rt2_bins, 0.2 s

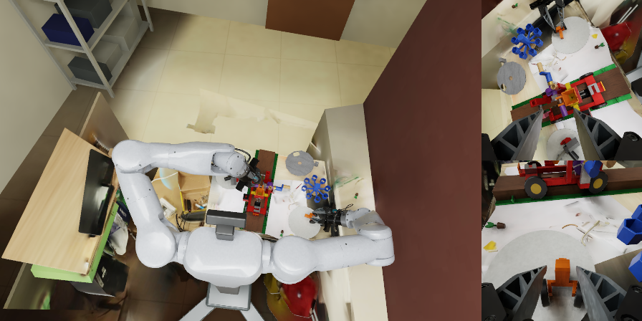R 293 -377 51, 23 73 -64, 96 -30 0, 32. L 335 -78 291, 15 -45 -88, -85 40 -35, 33. Camera -155 -47 1355, 48 3 -88, 10 -99 2

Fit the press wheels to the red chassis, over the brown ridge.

0 129 130 127 128 128 128 156 128 128 128 128 128 128 157
